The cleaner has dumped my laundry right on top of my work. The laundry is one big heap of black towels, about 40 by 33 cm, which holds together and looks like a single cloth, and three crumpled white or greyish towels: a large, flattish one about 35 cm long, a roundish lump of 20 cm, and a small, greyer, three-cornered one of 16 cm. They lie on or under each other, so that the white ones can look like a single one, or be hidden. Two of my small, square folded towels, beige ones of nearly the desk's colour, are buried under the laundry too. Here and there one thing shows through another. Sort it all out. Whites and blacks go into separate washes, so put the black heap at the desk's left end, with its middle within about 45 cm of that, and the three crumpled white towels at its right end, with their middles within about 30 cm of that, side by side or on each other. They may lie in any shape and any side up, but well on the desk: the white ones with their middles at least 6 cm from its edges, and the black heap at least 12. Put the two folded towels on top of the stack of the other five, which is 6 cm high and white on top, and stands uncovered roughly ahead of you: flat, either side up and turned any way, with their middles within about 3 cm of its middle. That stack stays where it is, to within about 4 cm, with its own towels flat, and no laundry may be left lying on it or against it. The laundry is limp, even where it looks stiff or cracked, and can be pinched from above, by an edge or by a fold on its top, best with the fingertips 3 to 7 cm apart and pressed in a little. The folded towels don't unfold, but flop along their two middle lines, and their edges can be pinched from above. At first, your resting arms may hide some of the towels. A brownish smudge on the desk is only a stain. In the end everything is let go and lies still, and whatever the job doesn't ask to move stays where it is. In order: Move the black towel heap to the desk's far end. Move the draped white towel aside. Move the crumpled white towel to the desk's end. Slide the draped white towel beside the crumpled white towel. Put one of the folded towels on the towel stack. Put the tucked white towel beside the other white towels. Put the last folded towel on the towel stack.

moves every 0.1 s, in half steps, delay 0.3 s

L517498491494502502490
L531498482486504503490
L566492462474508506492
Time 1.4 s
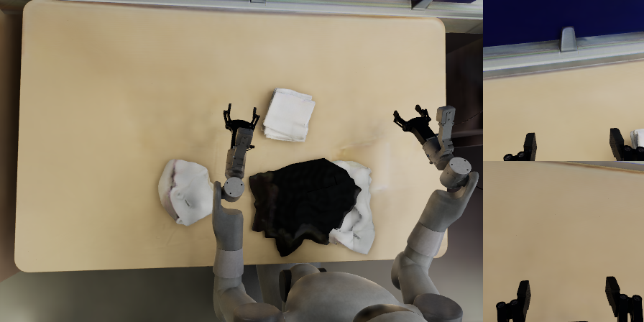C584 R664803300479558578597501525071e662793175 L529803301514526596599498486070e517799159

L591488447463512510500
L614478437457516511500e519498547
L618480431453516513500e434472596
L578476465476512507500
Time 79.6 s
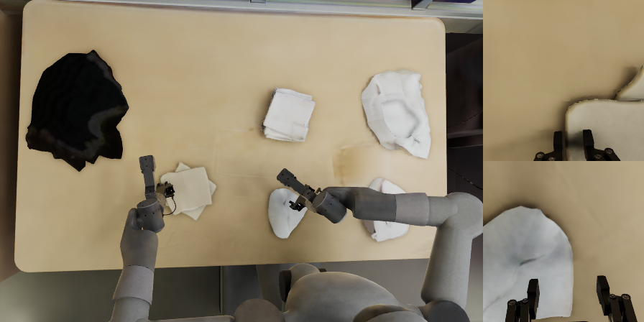C584 R581836229489599507561501579055e664747220 L465846239504595530597489522014e456732159

L500502498500500500491
hold
hold
hold
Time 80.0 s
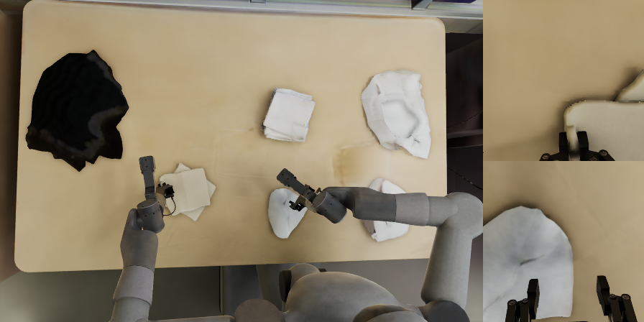C584 R581836229489599507561501579055e664747220 L464846239503595530597490522010e456732159

hold
hold
hold
R498506498
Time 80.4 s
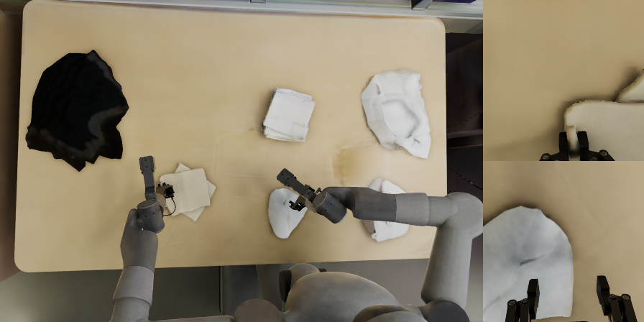C584 R581836229489599507561501579055e664747220 L464846239503595530597490522010e456732159

R494512498
R492516494
R494516492
R494514494
R496514496
R498516498
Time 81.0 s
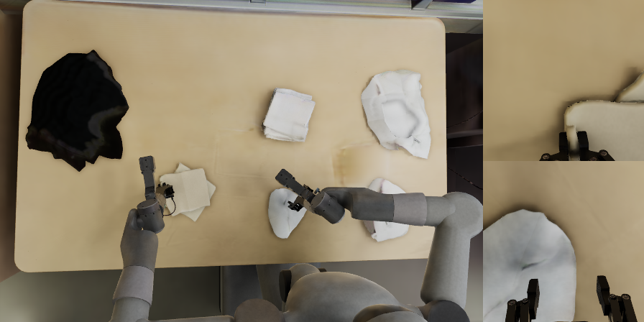C584 R580838229489599507561501579055e663748220 L464846239503595530597490522009e456732159

R500518498
R502518498
R500518496
R500518496e494500502
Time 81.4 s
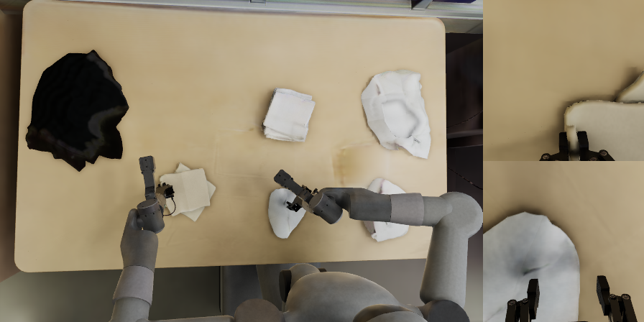C584 R580841229489599507561501579055e662750220 L464846239503595530597490522009e456732159

R500518496e494500504
R502514502
R500514504
R500518500
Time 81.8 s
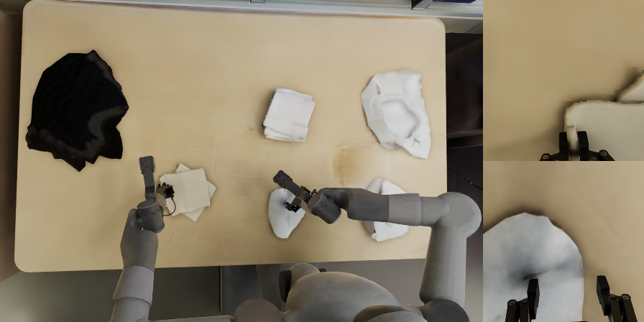C584 R580844228489599507561501579055e662751220 L464846239503595530597490522009e456732159

R500518496
R500500500
R500500500
hold
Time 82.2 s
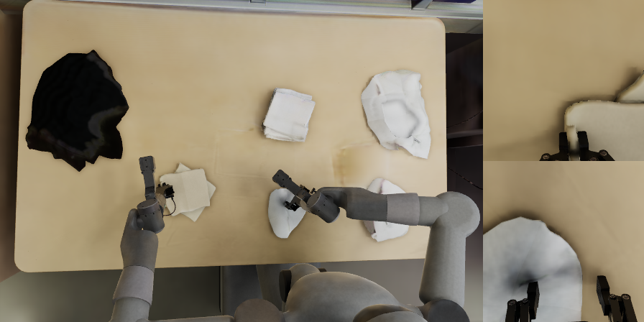C584 R579846229489599507561501579055e661751220 L464846239503595530597490522009e456732159

hold
R500508500
R500512500
R502512500502500500460
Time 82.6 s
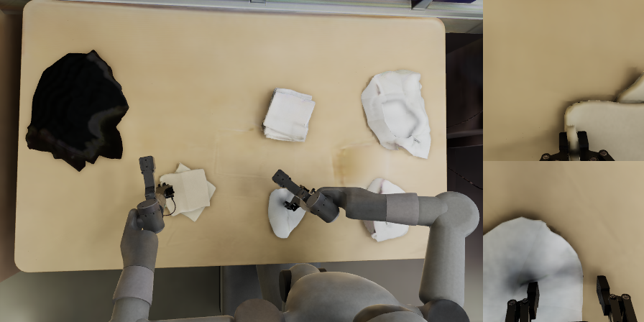C584 R579846228489599507561501579055e661751220 L464846239503595530597490522009e456732159

R504512500500500500460
R510514507502500498460
R513514511502502496474
R512512501500502496487
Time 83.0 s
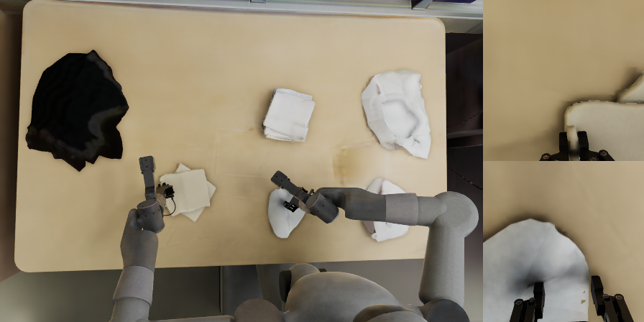C584 R577846227487599506560503580035e660752220 L464846239503595530597490522009e456732159

R512510501500502498488
R512510501500502498488
R512510501500502498488
R510510501
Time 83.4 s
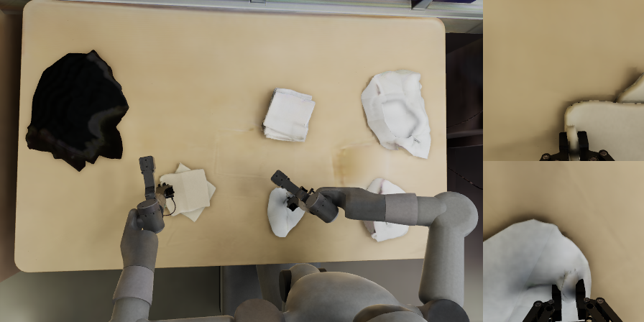C584 R578846228487599507560502580013e660752220 L464846239503595530597490522009e456732159

R510510501
R512510501
R512510501
R510510501
R510510501
R510504499 L500492500
R510496499 L500484500
R512478501 L504456502
R512462505 L505432510
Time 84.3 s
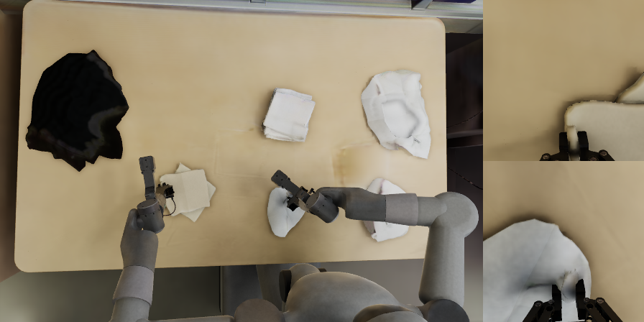C584 R578846229487599508560502580013e661752220 L464846239503595530597490522009e456731158

R519440521502502500490 L513400519510500503492
R530428528504504500490 L521380521514502505492
R550418543506506500490 L529366524516502507492
R561414550506508502490 L535360524518502507492
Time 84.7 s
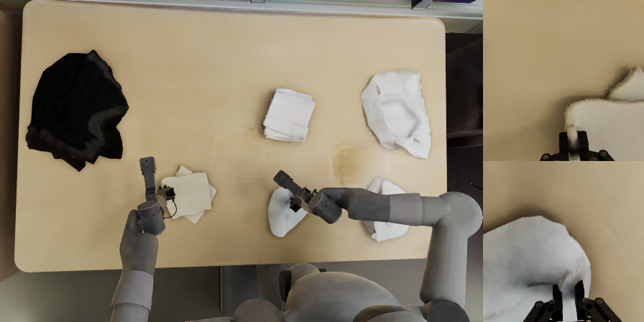C584 R580841228489599507561502579011e663749220 L466838237503596528597490522009e456727156

R581424561510512505490 L554374529518506507492
R593434562510514505490 L568390534518508507492
R611452561510516505490 L598414544518514503492
R616462565512518507490 L611430551518518503492
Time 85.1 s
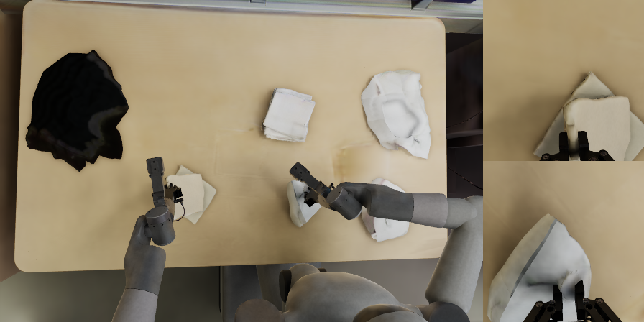C584 R590826235488599510564500577011e674739217 L473814240500593536598492520009e457716148

R627476558510520507490 L629442552518522501492
R629482554510520505490e571476416 L631444550518522501492
R634494546508520502490e559476419 L634446546516522499492
R636496546508522500490 L638446544516522497492
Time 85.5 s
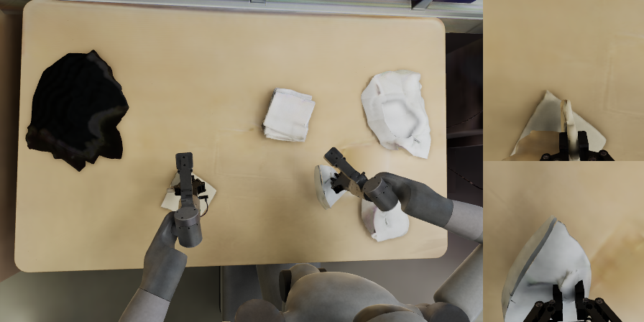C584 R611817247485597518571498570011e691734205 L492799247500589545599495510009e457719150

R638504540508524500490 L638446542518522497492
R636510536506522500490 L638448538518522497492
R631522522502522500490 L638460538516520495492e548588605
R627530514500524498490 L640472538516520495492e560576608
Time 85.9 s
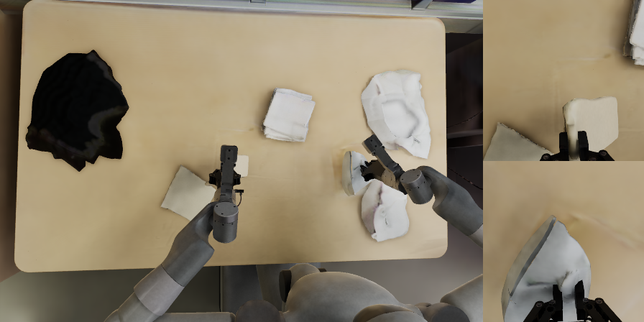C584 R636816256485595526580496560011e703730189 L518791255506585553600496495009e457735165

R622538501494522498490 L640482540514518493492
R617544495492522498490 L640486540514516493492
R611546491492522496490 L638490540514512493492
R607548488490520495490 L638492538512510493492e583512589
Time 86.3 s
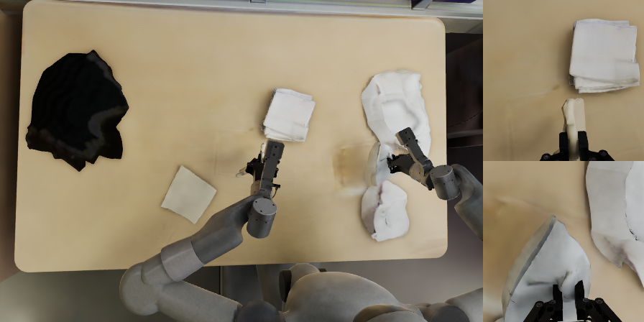C584 R660819261489595530587495548011e707729178 L545785262516579560598496480009e467751186

R599548486488518497490 L632496538512508493492e581498581
R595546486486516499490 L622494541514506495492
R585546485488514499490 L590512539504504496492
R579544487490512499490 L558524543498502500492
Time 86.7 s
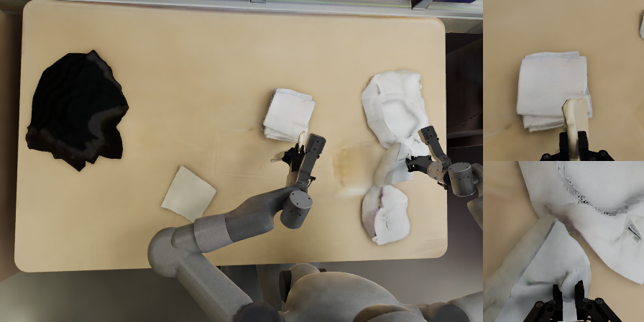C584 R681828260494597525593496536011e708730175 L572785270524572565596494471009e484759203

R567542484492508500490 L505536558488500507492e522470529
R561536488494504498490 L474542565479500513492e510454529
R543526491 L449538585477498519492
R528518494 L455542587471498518492
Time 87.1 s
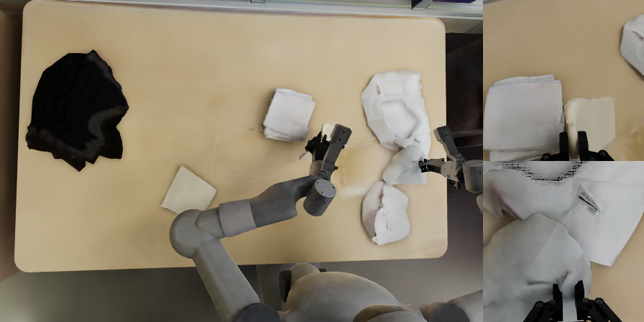C584 R698836258496598519596499528011e708731177 L588790278526572565595495468009e497759213

R512506495500502500539 L459546586471496518492
R506498494498502500539 L465552582471496518492
R504494496498500500532 L464556570475496515492e572458534
R504492500500500498512 L460556564479496513492e573460526
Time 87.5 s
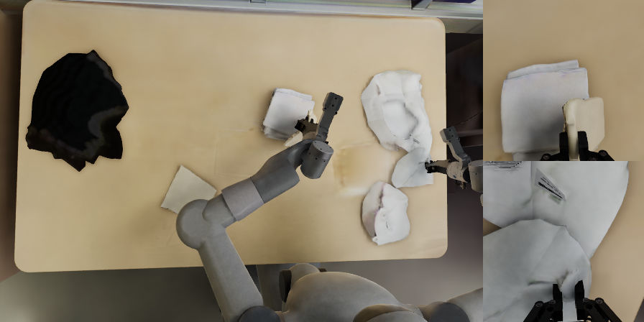C584 R705840257496598517596499527014e707732178 L580802293515586548595501468009e503751219

R504482498 L445550557485496511492
R502472496 L445548545490496507492
R504446496 L444548533496496504492
R504428494 L450548525
